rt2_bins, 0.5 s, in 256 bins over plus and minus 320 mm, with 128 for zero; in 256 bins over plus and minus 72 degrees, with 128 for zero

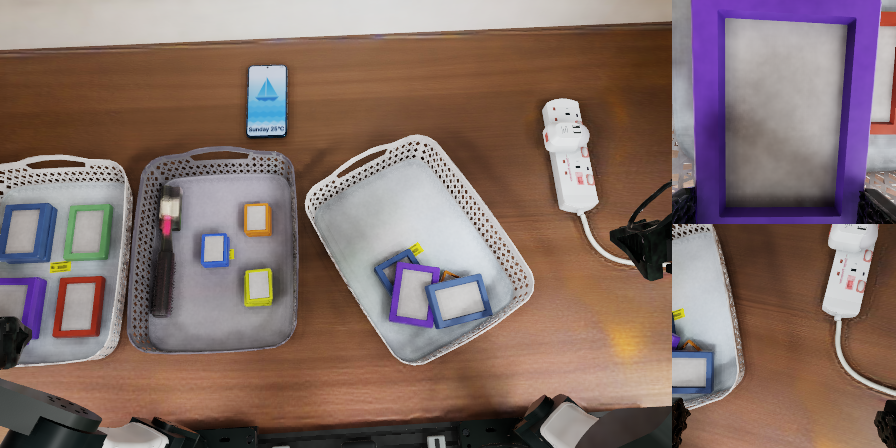R 241 -373 261, 53 23 -82, 24 -96 -11, 88. L 173 509 104, 31 1 -95, -2 -100 -2, 66. Camera 16 28 905, 36 -1 -93, -4 -100 -1

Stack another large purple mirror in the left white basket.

0 128 128 128 128 128 128 0 130 133 112 122 131 130 182
